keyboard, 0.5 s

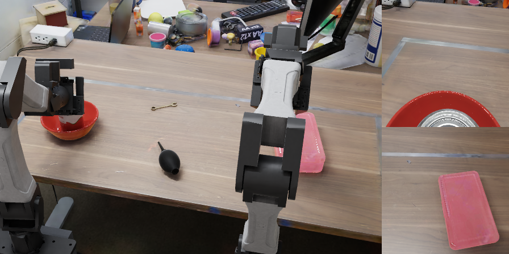R 201 674 959, 17 69 70, 98 -2 -21, 73. L -340 811 1163, 4 46 89, 100 -1 -4, 64. Camera 896, 0 60 80, 100 0 0

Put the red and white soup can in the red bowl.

L> f19 x1
